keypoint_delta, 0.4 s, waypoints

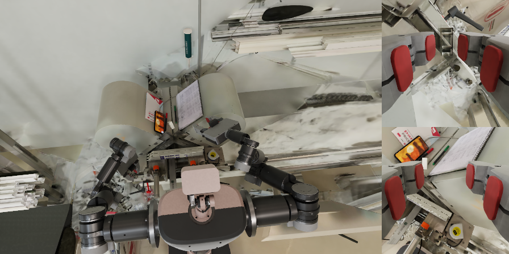R 30 1038 720, -44 62 65, 83 0 56, 71. L -409 1421 583, 0 100 1, -59 1 -81, 39. Camera 1428, -2 83 56, 100 3 0

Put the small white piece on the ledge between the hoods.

R500500500504500503497500498 L500504501498500495504500502
